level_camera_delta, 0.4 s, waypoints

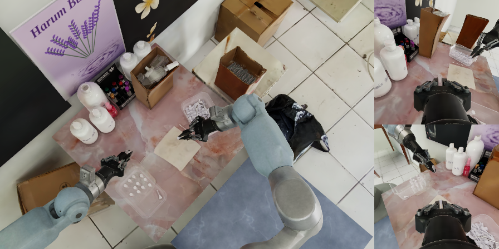R -19 1113 285, -72 68 -13, -12 6 99, 9. L -207 1130 233, 43 62 66, 89 -17 -42, 12. Camera 1233, 0 96 29, 100 0 0

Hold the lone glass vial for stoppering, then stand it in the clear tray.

R456487476499500545491 L567500494509547492488
